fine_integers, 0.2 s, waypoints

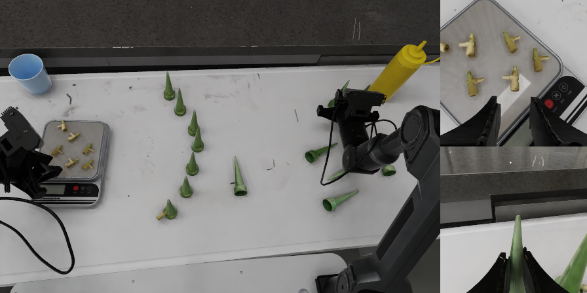R 461 -405 60, 95 -16 -26, -16 -99 2, 12. L 282 272 82, 35 -43 -83, -77 -63 0, 26. Camera 2 5 718, 44 -11 -89, -8 -99 9
46067,-40526,5975,23990,-1721,18362,1191,28200,27177,8186,25240,-11961,7566,2556

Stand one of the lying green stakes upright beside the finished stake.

46103,-40577,5490,24040,-1806,18172,0,28186,27163,8169,25234,-11956,7557,2496
